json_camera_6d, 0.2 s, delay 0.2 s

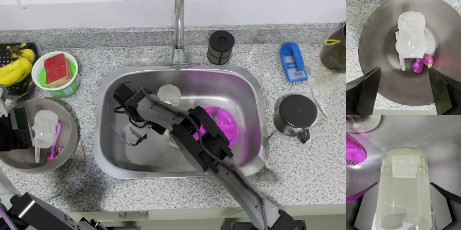R -24 -40 1027, 31 -2 95, -79 -55 25, 77. L -414 48 751, -3 -29 96, 100 -3 2, 76. Camera 1024, 0 -41 -91
{"right": {"position": [-0.024, -0.040, 1.027], "rotation": [-0.520, 0.832, 0.194, -0.794, -0.555, 0.248], "gripper": 0.077}, "left": {"position": [-0.414, 0.048, 0.751], "rotation": [-0.018, -0.956, -0.293, 0.999, -0.026, 0.024], "gripper": 0.076}}

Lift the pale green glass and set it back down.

{"right": {"position": [-0.044, -0.017, 0.987], "rotation": [-0.670, 0.738, -0.080, -0.739, -0.651, 0.174], "gripper": 0.036}, "left": {"position": [-0.407, 0.051, 0.748], "rotation": [-0.018, -0.957, -0.290, 1.000, -0.020, 0.005], "gripper": 0.076}}
